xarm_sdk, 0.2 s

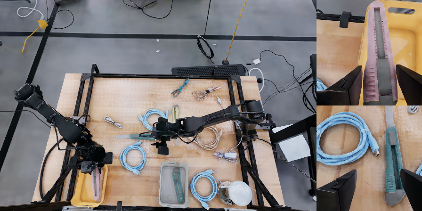R -52 33 82, -4 66 -75, 100 4 -1, 49. L -219 285 130, -57 -9 -82, -15 99 0, 35. Camera -295 4 1033, 41 1 -91, 2 -100 0
right.set_servo_cartesian([-51.7, 32.9, 82.1, -178.9, -41.7, 91.8])
right.set_gripper_position(523)
left.set_servo_cartesian([-218.9, 284.9, 130.4, 179.8, -35.3, -171.1])
left.set_gripper_position(376)

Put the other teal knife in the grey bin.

right.set_servo_cartesian([-46.4, 30.9, 77.4, -178.9, -40.2, 91.0])
right.set_gripper_position(529)
left.set_servo_cartesian([-221.8, 292.3, 131.1, 179.2, -34.8, -175.3])
left.set_gripper_position(0)
